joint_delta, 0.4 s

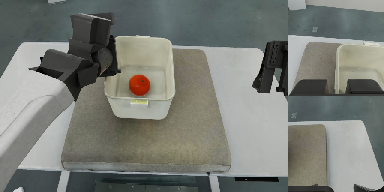R joints -1 84 111 -69 1 -1, 336 -258 271, 73 -3 -68, -1 -100 2, 73. L joints -18 90 92 -37 -15 -17, 428 146 199, 83 0 -56, 7 -99 10, 5. Camera 52 22 611, 56 4 -83, 8 -100 1

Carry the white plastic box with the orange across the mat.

L654673713500705608495
